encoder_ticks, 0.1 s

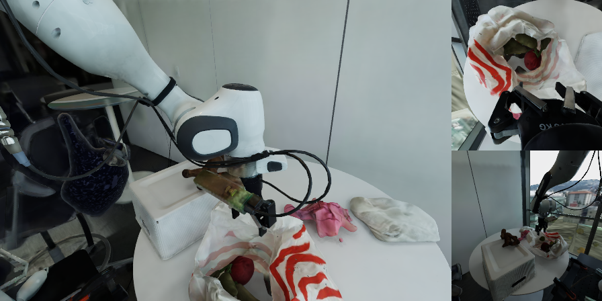R joints 44 20 -53 -133 26 144 -28, 510 -93 189, 0 -1 -100, 1 100 -1, 86. Camera 194 -377 605, 61 67 -43, 71 -70 -8
2550,2271,1444,532,2342,3683,1735,86

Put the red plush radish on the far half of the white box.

2517,2292,1485,510,2388,3721,1697,86
